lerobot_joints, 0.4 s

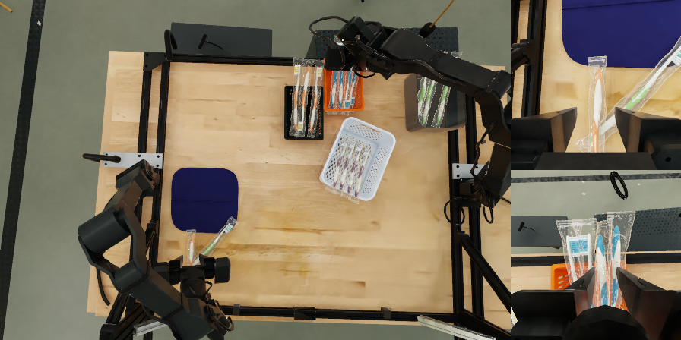R joints -38 128 103 -49 20 50, 351 -111 79, 44 -1 -90, -2 -100 0, 26. L joints -55 114 74 -75 1 34, -210 320 58, 32 25 -91, 6 -97 -25, 42. Camera -48 154 873, 10 0 -100, 3 -100 0
{"right_j1.pos": -38.2, "right_j2.pos": 127.7, "right_j3.pos": 103.0, "right_j4.pos": -49.0, "right_j5.pos": 20.1, "right_j6.pos": 50.0, "right_grip.pos": 33, "left_j1.pos": -54.6, "left_j2.pos": 113.8, "left_j3.pos": 74.4, "left_j4.pos": -75.1, "left_j5.pos": 1.3, "left_j6.pos": 34.0, "left_grip.pos": 52}

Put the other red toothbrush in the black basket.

{"right_j1.pos": -38.1, "right_j2.pos": 127.4, "right_j3.pos": 103.7, "right_j4.pos": -50.3, "right_j5.pos": 20.1, "right_j6.pos": 50.1, "right_grip.pos": 32, "left_j1.pos": -54.5, "left_j2.pos": 113.6, "left_j3.pos": 72.9, "left_j4.pos": -73.6, "left_j5.pos": 1.5, "left_j6.pos": 34.2, "left_grip.pos": 52}
